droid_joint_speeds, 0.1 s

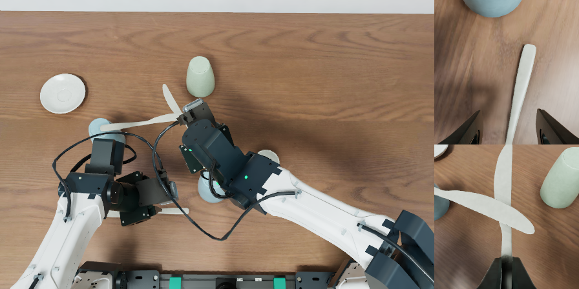R joints 53 93 62 -11 16 15, 314 77 167, 65 40 -65, 50 -87 -2, 10. L joints -5 69 35 -49 26 70, 183 165 70, 8 -44 -90, -97 -24 2, 40. Camera 28 35 899, 34 -1 -94, 0 -100 1

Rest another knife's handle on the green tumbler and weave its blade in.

[0.00, 0.00, 0.00, 0.00, 0.00, 0.00, 1.00, -0.04, 0.09, -0.01, -0.02, 0.07, 0.31, 0.55]
